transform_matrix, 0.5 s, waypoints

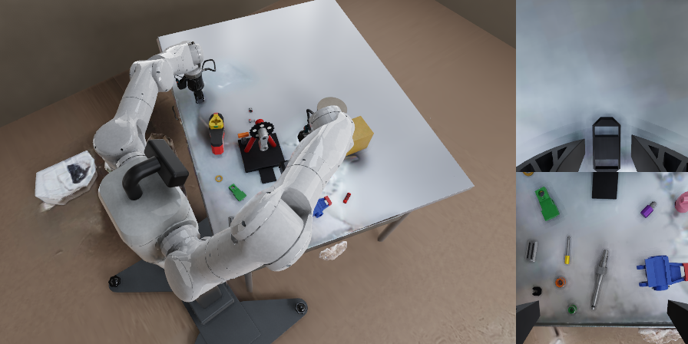R 391 -122 334, -5 21 -98, 94 -32 -12, 89. L 414 592 14, 0 0 -100, 30 95 1, 41. Camera -6 -449 1199, 30 41 -86, 81 -59 0
right matrix: 0.335 0.941 -0.053 0.391 0.924 -0.317 0.212 -0.122 0.183 -0.120 -0.976 0.334; gripper: 0.089
left matrix: -0.954 0.299 0.002 0.414 0.299 0.954 0.005 0.592 -0.001 0.005 -1.000 0.014; gripper: 0.041

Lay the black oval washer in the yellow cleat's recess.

right matrix: 0.335 0.941 -0.052 0.391 0.924 -0.318 0.211 -0.122 0.182 -0.119 -0.976 0.334
left matrix: -0.953 0.302 0.005 0.415 0.302 0.953 0.002 0.592 -0.004 0.004 -1.000 0.011
